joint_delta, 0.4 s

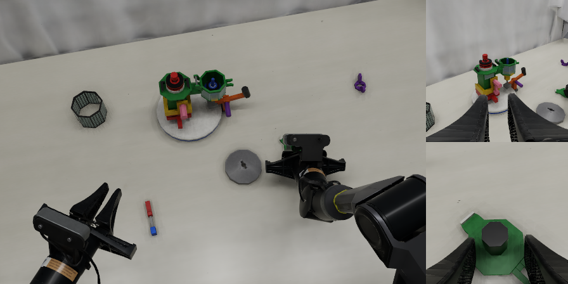R joints 17 113 -34 38 -35 -14, 387 -235 26, 75 -10 -65, -11 -99 1, 40. L joints -29 56 -14 4 -28 -3, 260 145 247, 84 -51 -17, -52 -86 0, 17. Camera -6 9 986, 42 -5 -91, -13 -99 0

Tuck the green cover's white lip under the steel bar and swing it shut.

R502503491501495507501 L500500500500500500501
